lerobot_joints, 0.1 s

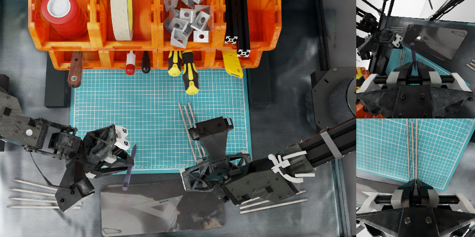R joints 28 22 18 -18 54 115, -132 -102 28, 26 8 -96, 25 -97 -1, 3. L joints -19 -1 48 -10 -5 60, -133 81 100, -25 -70 -67, -43 70 -57, 8. Camera -167 8 791, 19 -5 -98, -3 -100 5
{"right_j1.pos": 27.5, "right_j2.pos": 22.2, "right_j3.pos": 18.4, "right_j4.pos": -18.5, "right_j5.pos": 54.1, "right_j6.pos": 115.0, "right_grip.pos": 6, "left_j1.pos": -19.3, "left_j2.pos": -0.5, "left_j3.pos": 48.4, "left_j4.pos": -9.8, "left_j5.pos": -4.9, "left_j6.pos": 60.0, "left_grip.pos": 15}

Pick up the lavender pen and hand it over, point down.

{"right_j1.pos": 27.5, "right_j2.pos": 22.2, "right_j3.pos": 19.2, "right_j4.pos": -18.9, "right_j5.pos": 53.8, "right_j6.pos": 114.8, "right_grip.pos": 32, "left_j1.pos": -20.8, "left_j2.pos": 0.8, "left_j3.pos": 46.7, "left_j4.pos": -19.4, "left_j5.pos": -9.4, "left_j6.pos": 57.2, "left_grip.pos": 0}
